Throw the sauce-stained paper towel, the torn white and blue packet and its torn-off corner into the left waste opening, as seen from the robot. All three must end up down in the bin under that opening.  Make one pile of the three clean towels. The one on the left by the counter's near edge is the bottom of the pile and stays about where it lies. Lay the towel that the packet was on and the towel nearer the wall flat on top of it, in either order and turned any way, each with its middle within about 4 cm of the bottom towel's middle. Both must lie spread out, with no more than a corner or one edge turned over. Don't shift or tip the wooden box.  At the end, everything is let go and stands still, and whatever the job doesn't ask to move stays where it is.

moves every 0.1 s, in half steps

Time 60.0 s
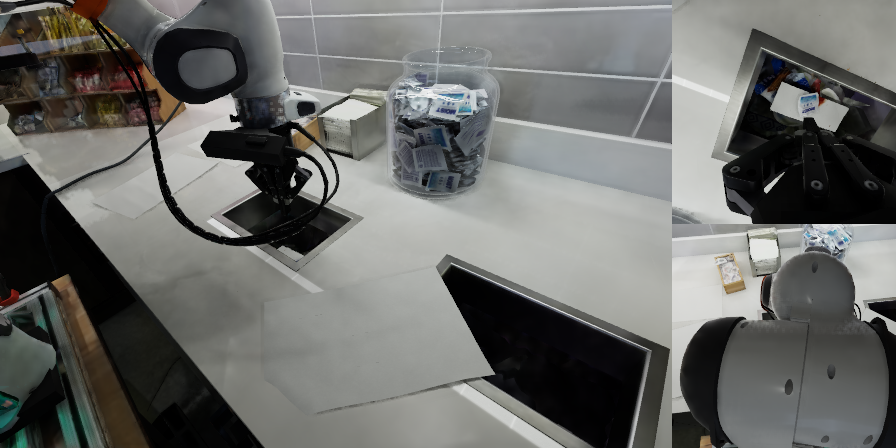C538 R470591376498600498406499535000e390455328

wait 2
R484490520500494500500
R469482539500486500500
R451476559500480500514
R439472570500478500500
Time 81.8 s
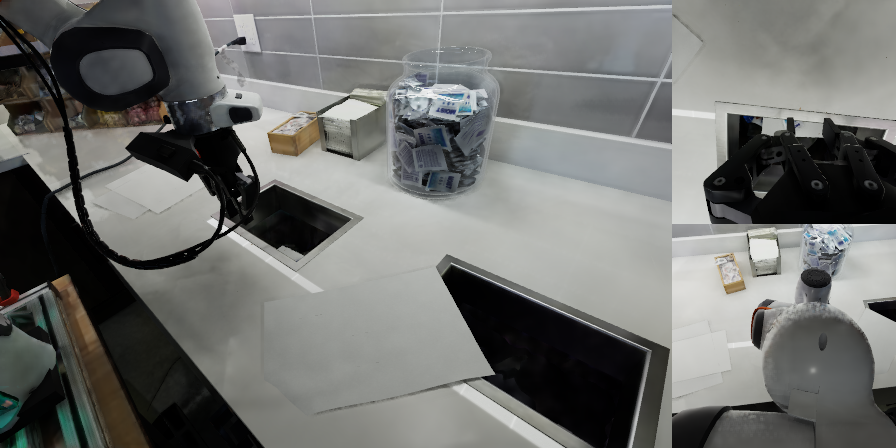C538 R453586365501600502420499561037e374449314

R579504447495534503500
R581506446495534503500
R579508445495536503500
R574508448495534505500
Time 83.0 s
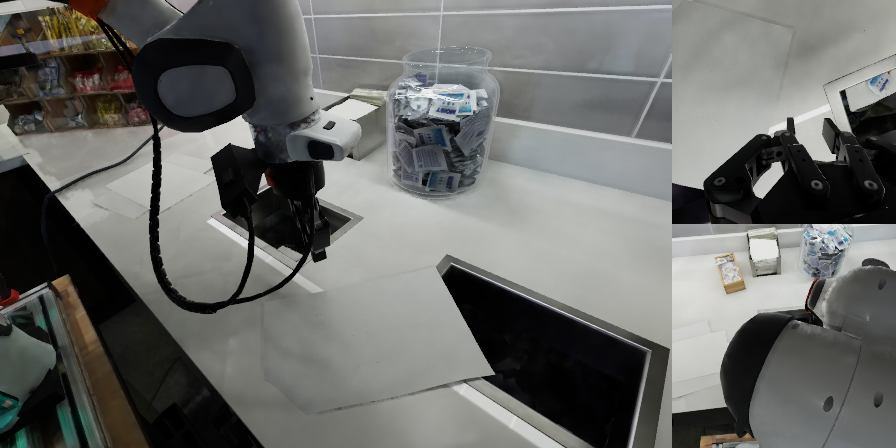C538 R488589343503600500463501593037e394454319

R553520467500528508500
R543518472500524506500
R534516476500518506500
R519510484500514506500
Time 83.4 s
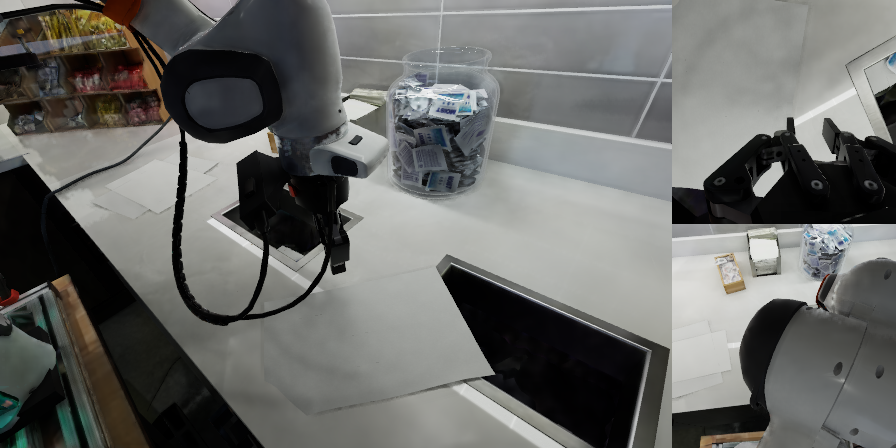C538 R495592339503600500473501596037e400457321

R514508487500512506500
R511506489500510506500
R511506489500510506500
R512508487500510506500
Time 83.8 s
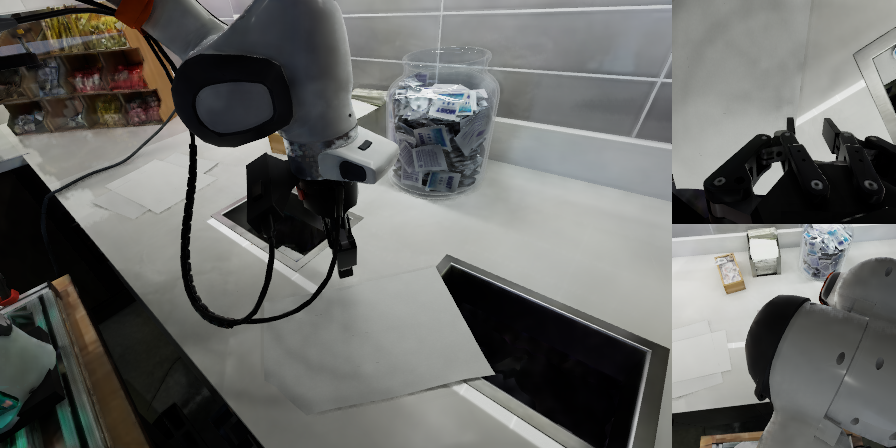C538 R498593338503600499477501597037e401458322

R512508485500510506500
R511508484500510506500
R505506489502508509500
R500504492502506509500
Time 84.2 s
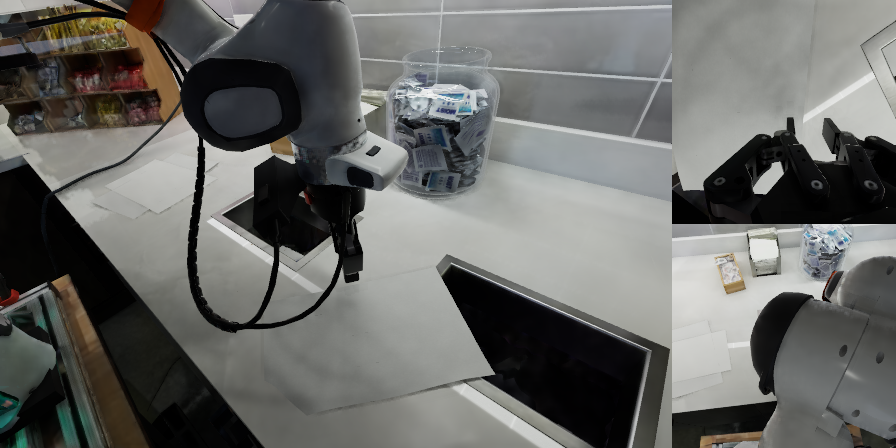C538 R500594336503600499481501598037e403459322

R497502495500504506500
R497502497500502506500
R495500496500502506500
R495500496
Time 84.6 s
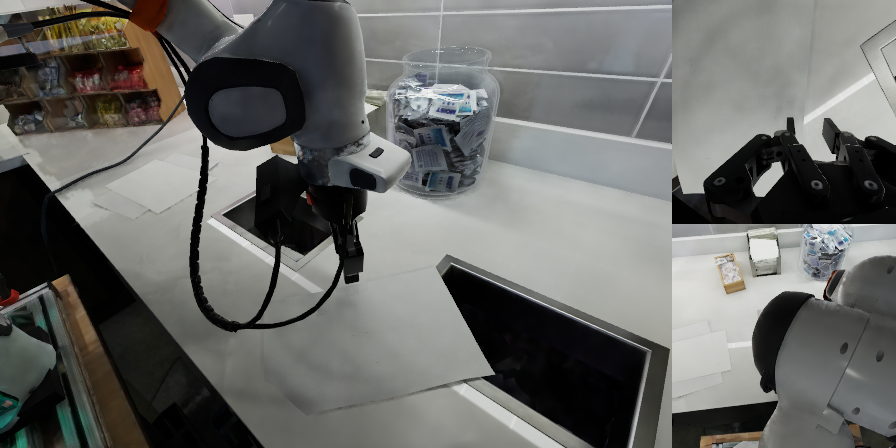C538 R500594336501600499481501598037e404460322

hold
hold
hold
hold
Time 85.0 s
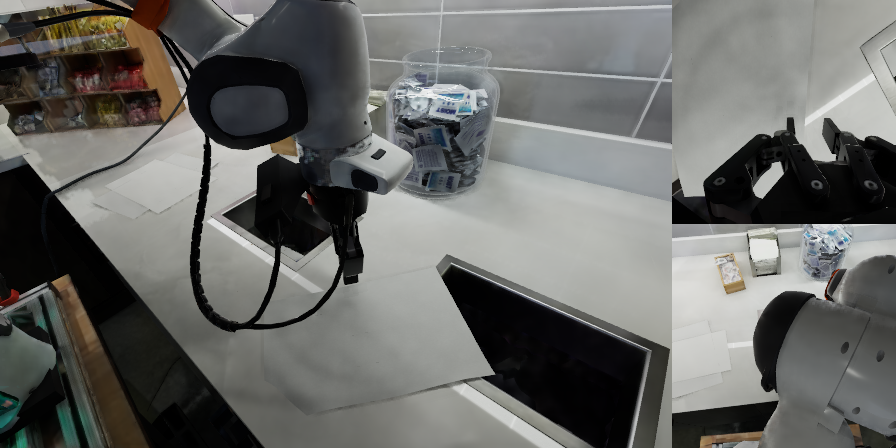C538 R500594336500600499482500598037e405460322

hold
R501514496500502500500
R502528492502504501500
R502538492
R506540493
R509536496
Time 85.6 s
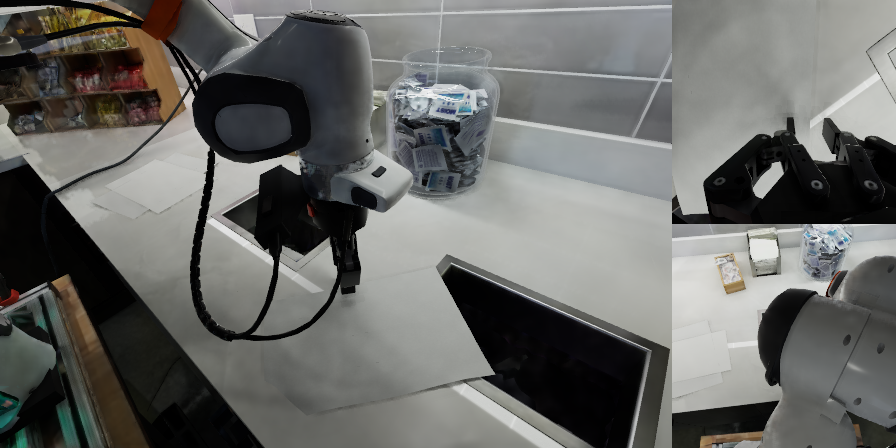C538 R498598334497600500485500599037e407461323

R512528501500498494500
R512522501500498492500
R512516503502498492500
R511512505502498494500
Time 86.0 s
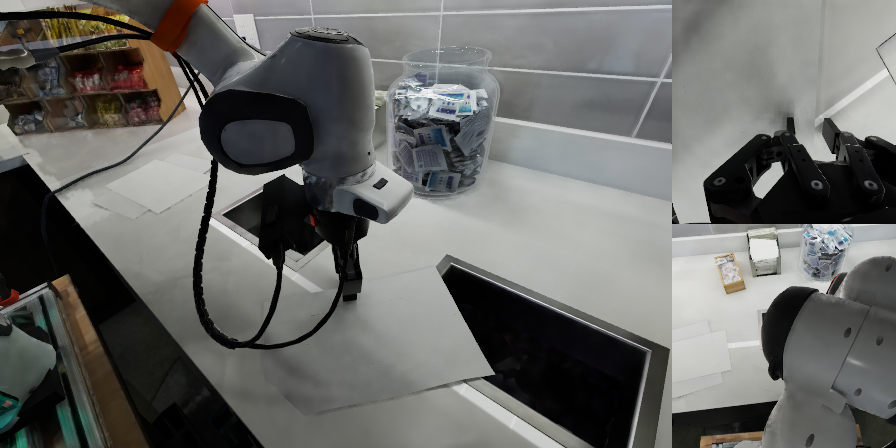C538 R499601334497600499486500599037e408463324

R509512505502496494500
R509512505502496494463
R509510505502496494463
R507512504502496494466
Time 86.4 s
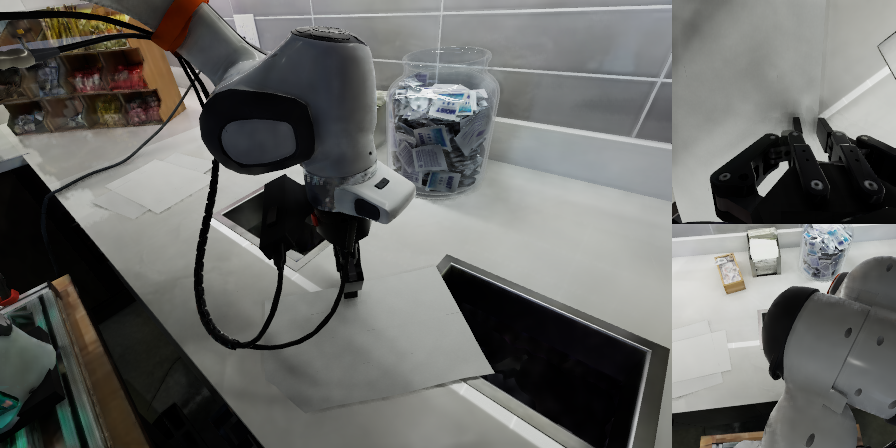C538 R499601334498600500486500599019e409463323

R504514507502496494476
R503514503500496494486
R502514499499498496491
R502512499499498496491
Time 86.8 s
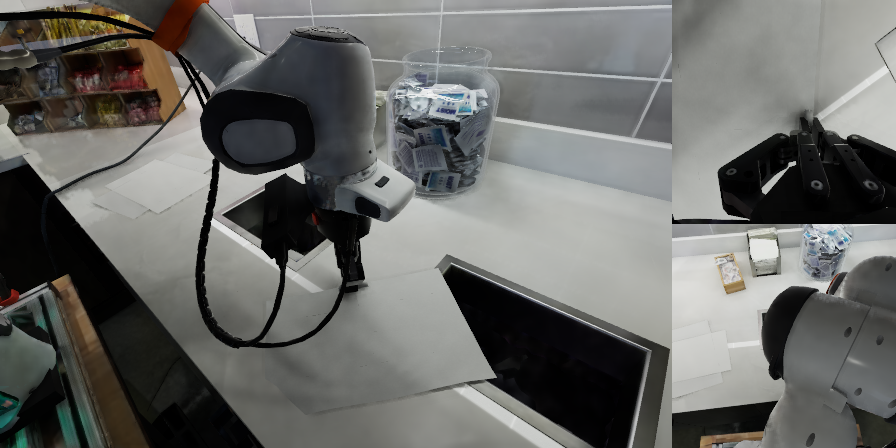C538 R500601335498600500485500599009e408463324

R501512498499498496491
R500512500
R500512500
R500512500
R500512500
R500492500
R499470502
R497432510
R497394518
R493400517
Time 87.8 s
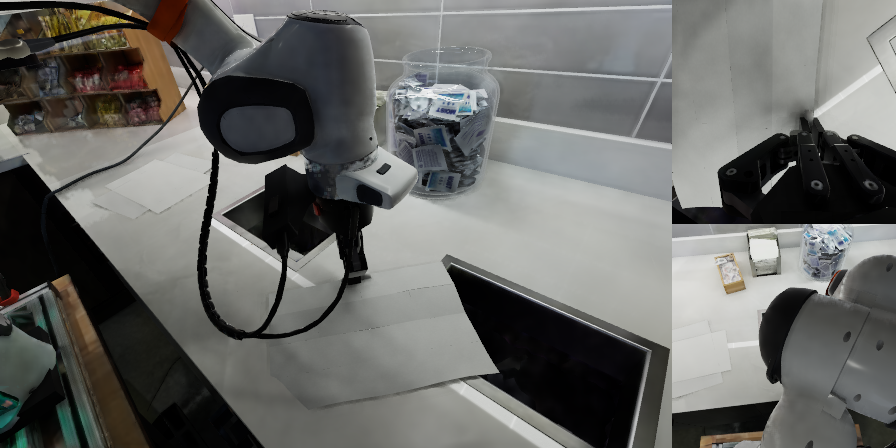C538 R502596337500600501484499599009e407461323

R487420509
R482450499
R481472493
R483484493
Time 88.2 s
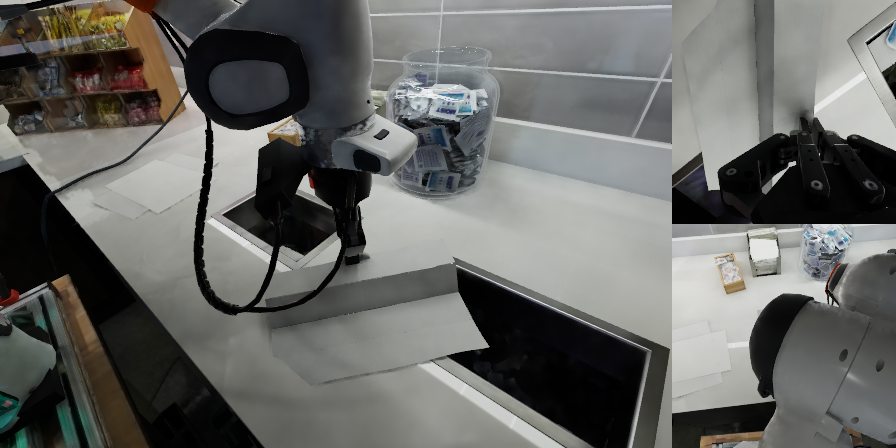C538 R501588338501600501484500599009e402459321

R487492496
R490496497
R492498498
hold
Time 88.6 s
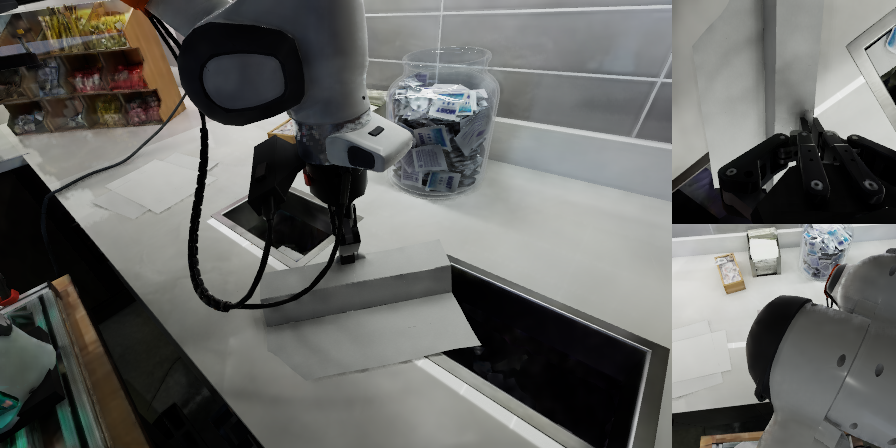C538 R500588337500600499484501599009e401458321

hold
hold
hold
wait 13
R473500507500494500491
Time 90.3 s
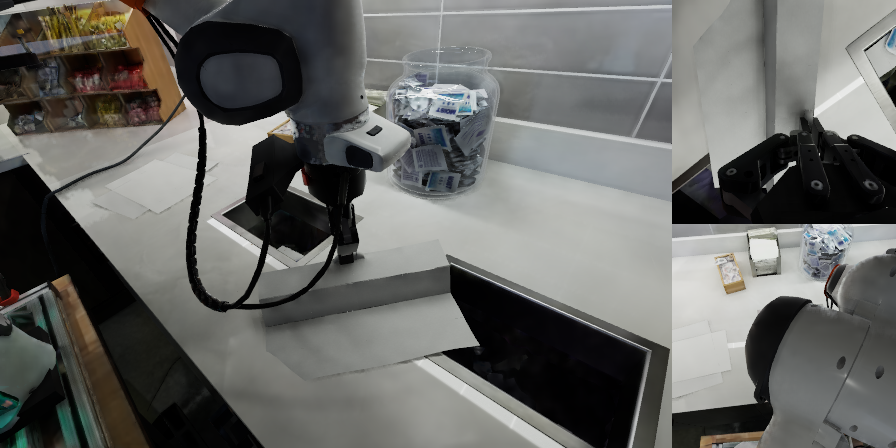C538 R499588337500600500484500599009e400457321

R444500514500486500491
R416500520502480501491
R400496524502476499491
R394492523503476497491
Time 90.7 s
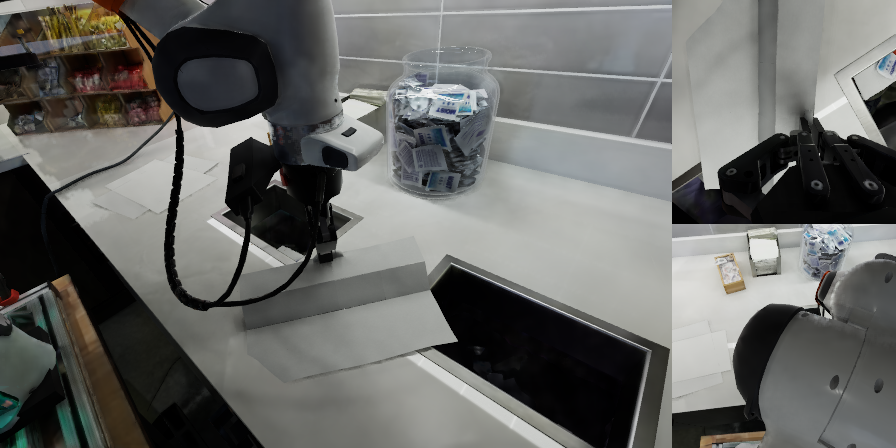C538 R491589339498600499478501598009e397456320

R415490516503480497491
R413490514503480497491
R413490515503478497491
R406492518503476497491
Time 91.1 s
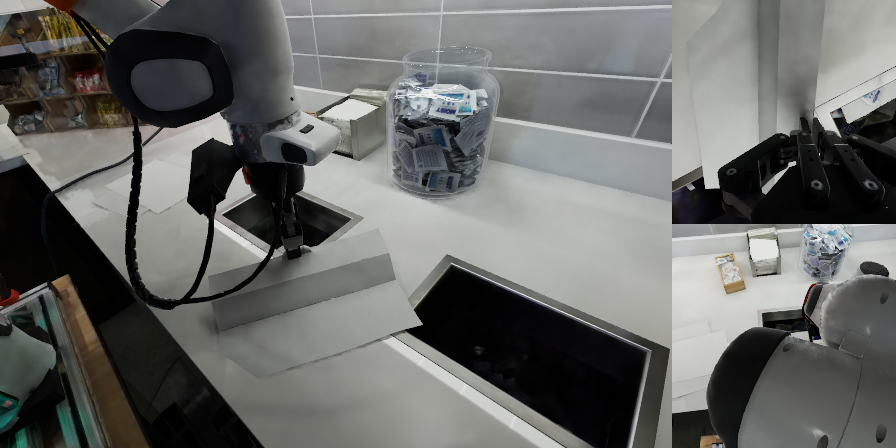C538 R477588343498600499468500595009e387452317

R421492516503480497491
R420492519504480495491
R418492521504480495491
R408492525504478495491
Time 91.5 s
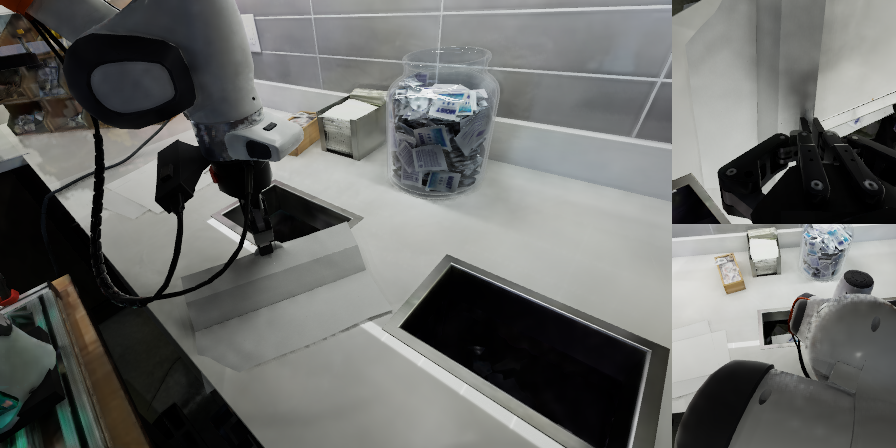C538 R465588346498600499459500591009e380450313

R424492521503482497491
R423490524503482497491
R422490528504482495491
R414490532504480495491
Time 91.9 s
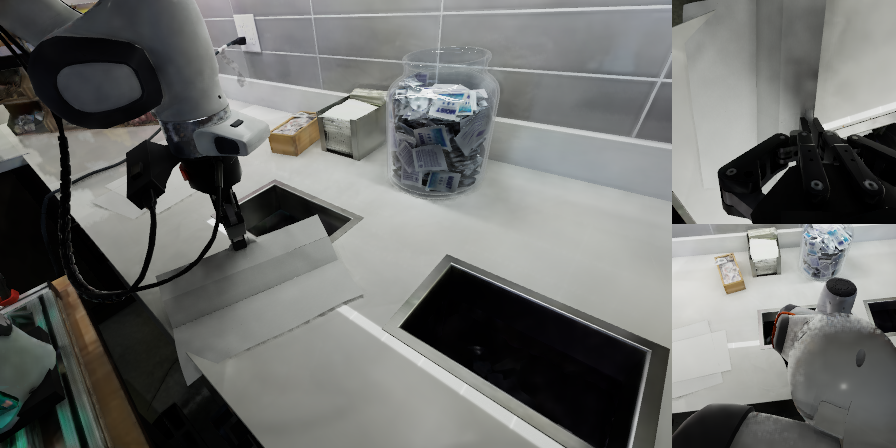C538 R453588350498600499451500587009e372449310

R430492527504484495491
R429490530503484497491
R430490537503484497491
R421492545503484497491
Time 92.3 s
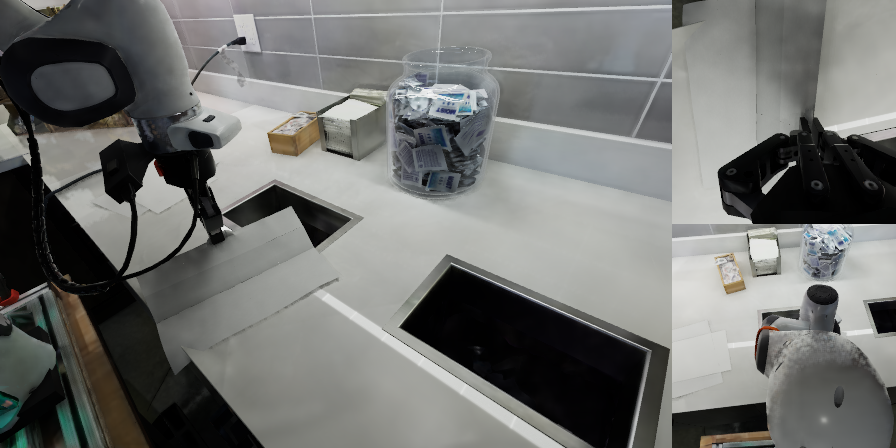C538 R442587355498600499443500582009e366448307

R436492538503488497491
R434492544505490497491
R434492550505492497491
R429492561506490500491
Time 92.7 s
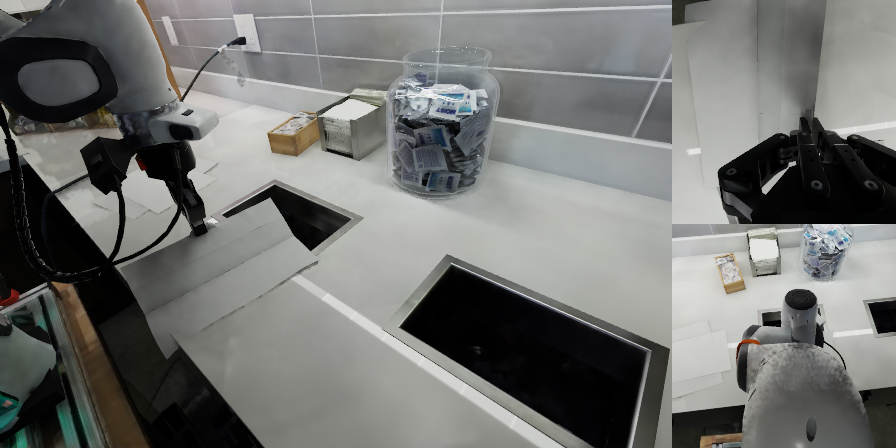C538 R434587360499600499437500578009e362448305

R440494554506494500491
R444494561506496500491
R448494569506496502491
R445494580506496502491
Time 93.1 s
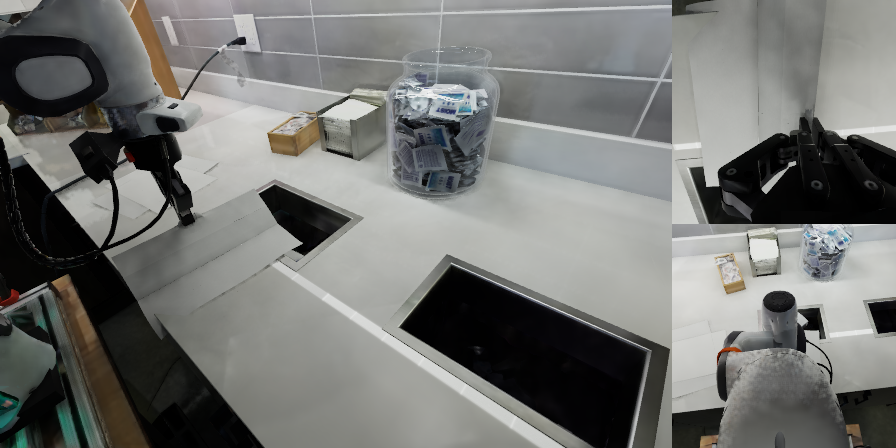C538 R424587370499600499433500574009e360448304

R456494569506498502491
R462494577506500502491
R468496587508500502491
R467498599507500504491
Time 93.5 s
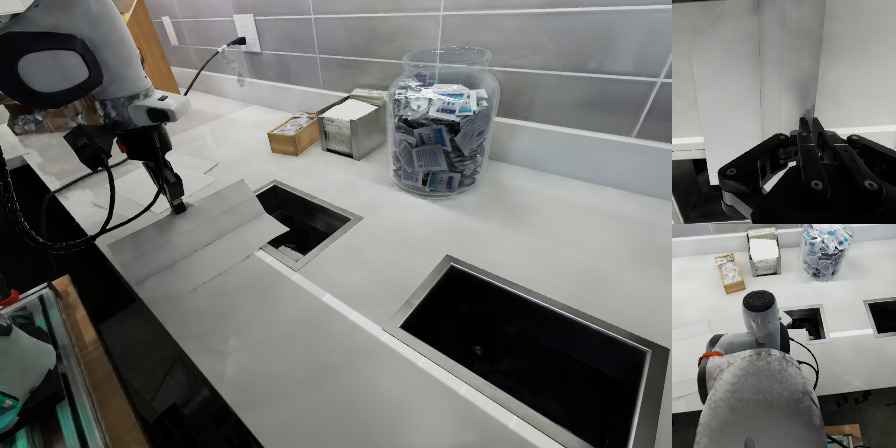C538 R417586379499600501430499572009e359448305

R472502586505502505491
R469506589505502505491
R466508592505502505491
R459508603505502505491
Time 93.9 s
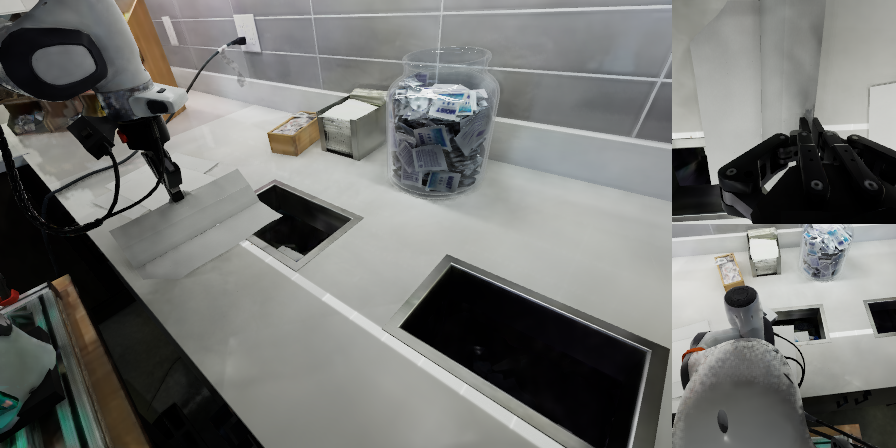C538 R412585389499600502429498570009e362448309

R465508588504502507491
R461508589504502507491
R457508590504502507491
R448506598504502507491
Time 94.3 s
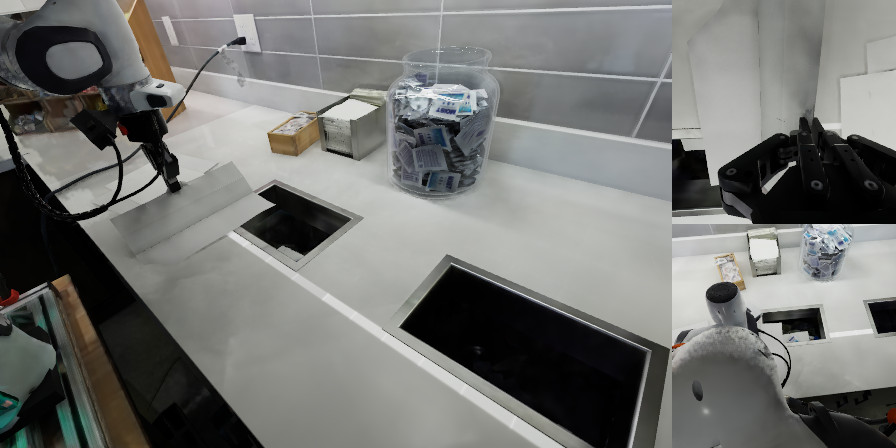C538 R406585399498600503428496569009e364448314

R456506585504504507491
R451508586506504508491
R449508588506504508491
R441508594506504508491
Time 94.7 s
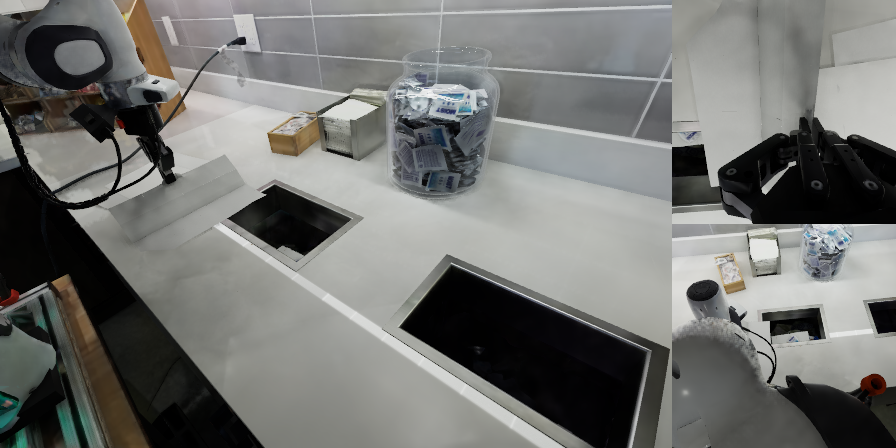C538 R399585409497600505428495569009e366449319

R449508581504504507491
R444510582504504509491
R442510584506504510491
R434510588506506510491
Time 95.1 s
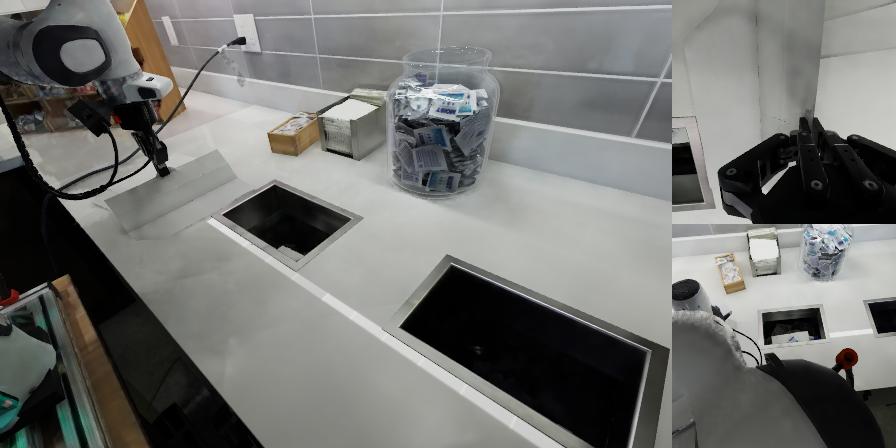C538 R391586418496600506427493568009e367450324

R444508576506506510491
R440510577506506510491
R437512580506506510491
R430512589506504510491
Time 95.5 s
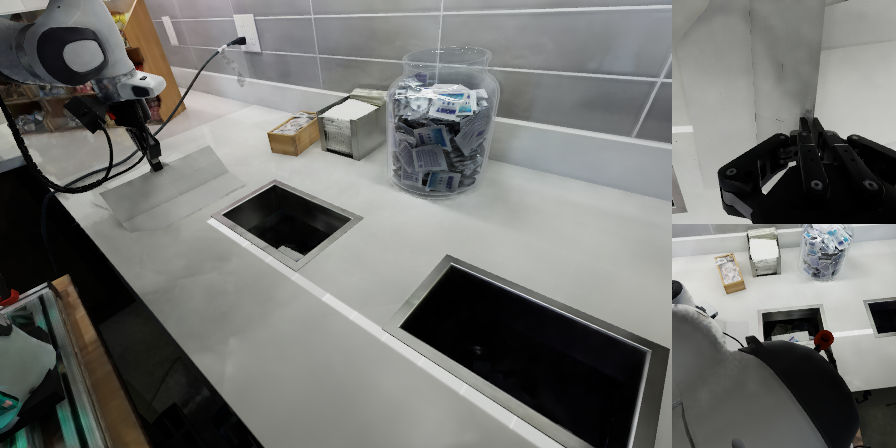C538 R383586427494599508428490568009e368451329

R440512577504504509491
R440520577504504509491
R441526579504504507491
R435532584504504507491
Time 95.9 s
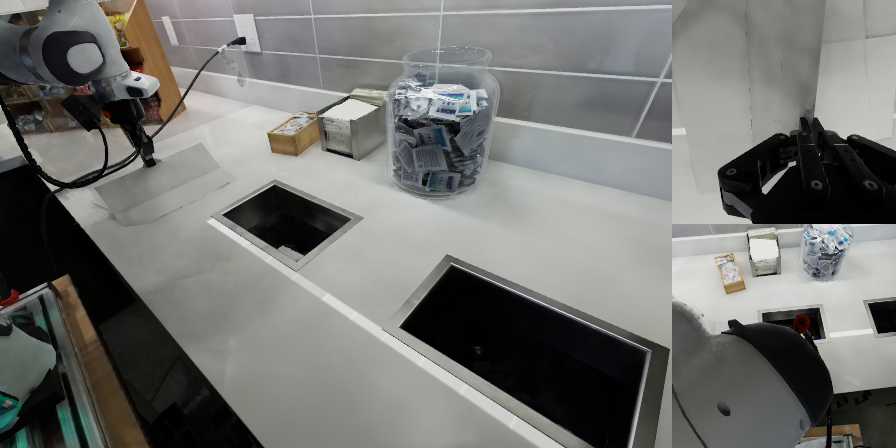C538 R375587434491599510428487568009e370452334

R447528573502504507491
R447534573502504507491
R452538570503504505491
R454538568
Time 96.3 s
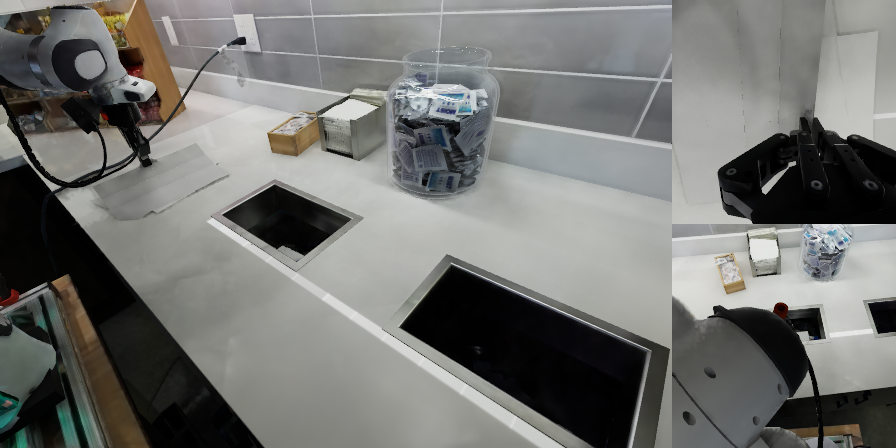C538 R366590443490599511429485568009e371456342

R458538563
R464534556
R477526546
R483524539
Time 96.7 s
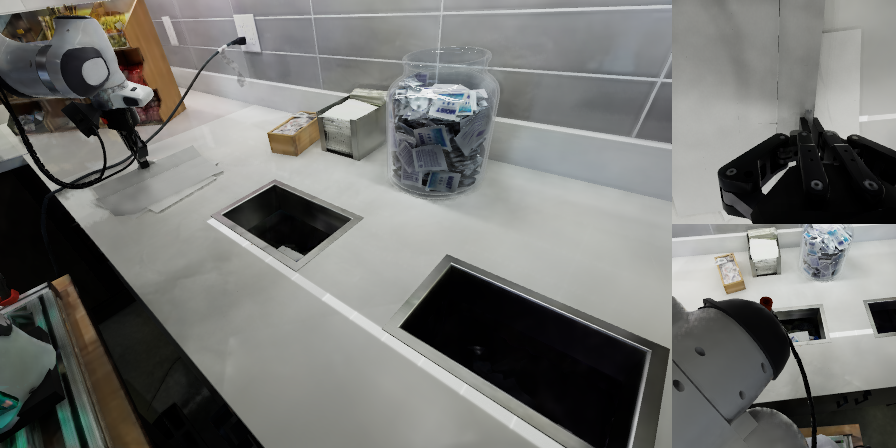C538 R361594448489599511429484568009e372459347

R488522536
R489520534
R487520532
R487520532
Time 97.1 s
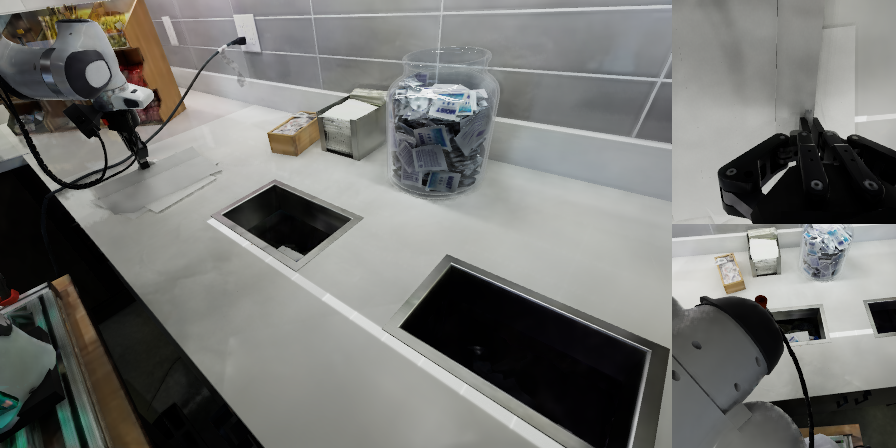C538 R359595450489599511429484568009e373460350

R487522532
R490520530501502502491
R493518527
R496516524
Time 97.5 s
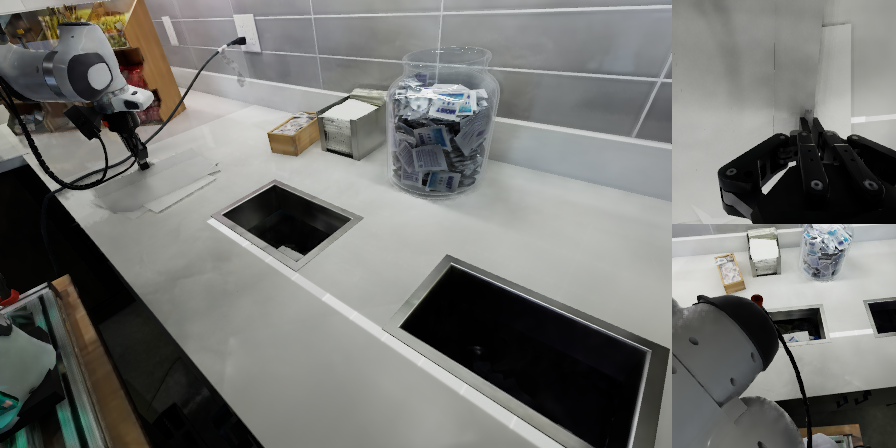C538 R357597452488599511429484568009e373461352

R499512520
R499510518
R499510518
R500510516
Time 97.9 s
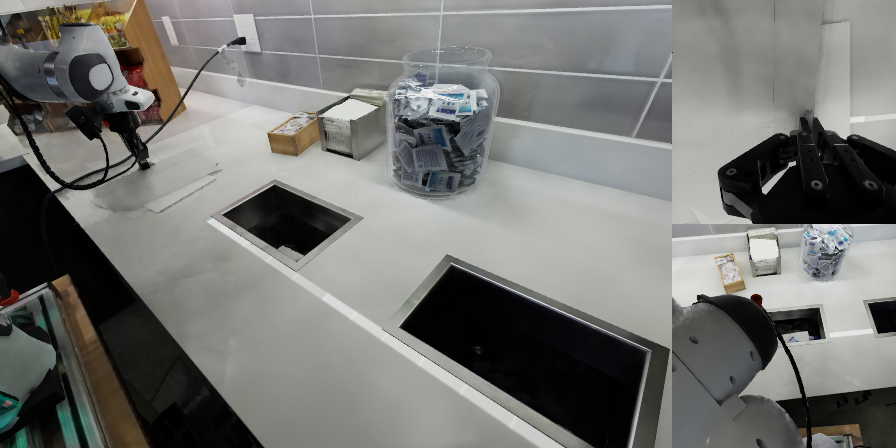C538 R357597452488599511429484568009e373462352

R500510515
R499508510
R500504506
hold
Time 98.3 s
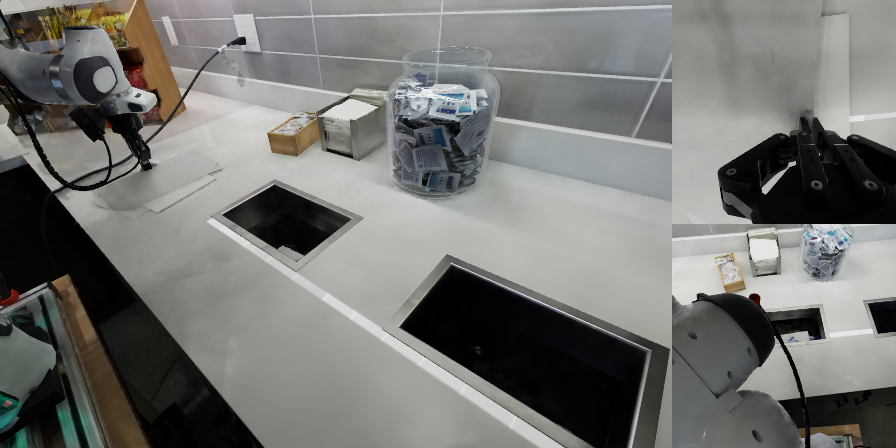C538 R357598454488599512430483569009e373463354

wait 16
R499500496
R499502496
R499502496
R499502496
hold
hold
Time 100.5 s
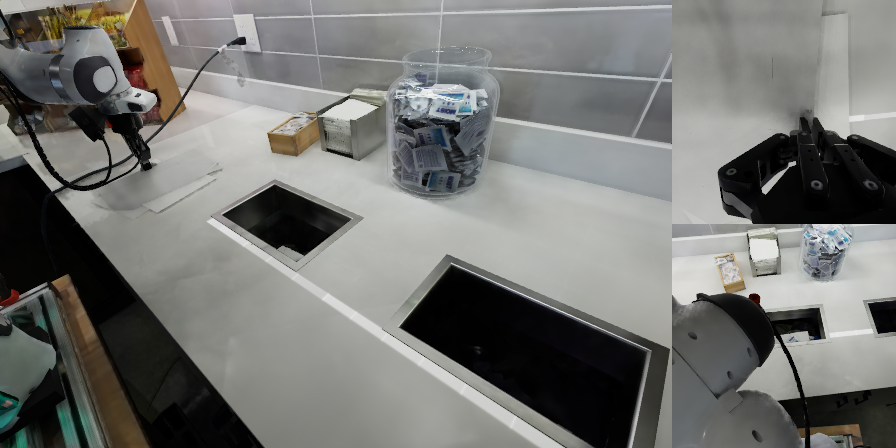C538 R357598454488599512430483569009e373463354

hold
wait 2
R500498500500500500529
R500498500500500500529
R500494500500500500527
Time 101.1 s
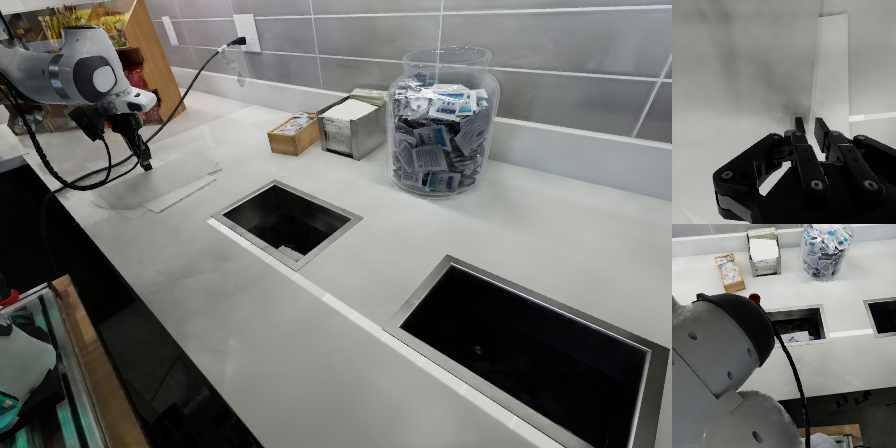C538 R357598454488599512430483569023e373463354

R500490500500500500518
R514474494500500500514
R527460485500500500506
R551440466498500499515
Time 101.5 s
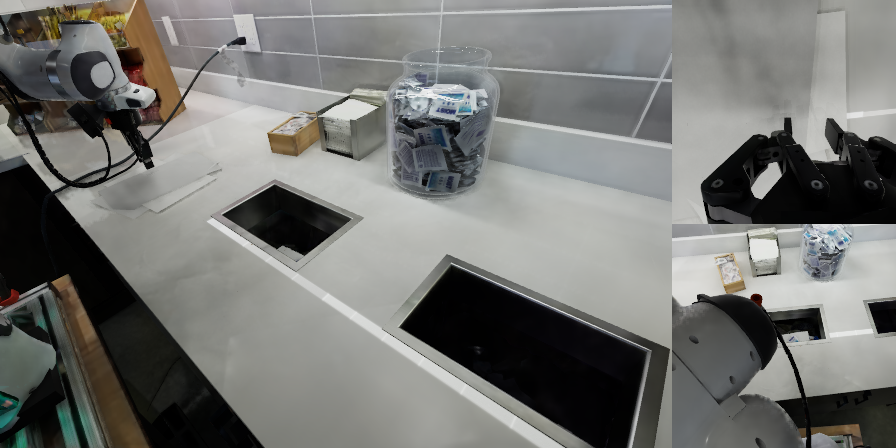C538 R359595454489599513430483569043e373461352

R572426449496500501510
R578426436494498500518
R575432431494498500511
R559446435494496500509
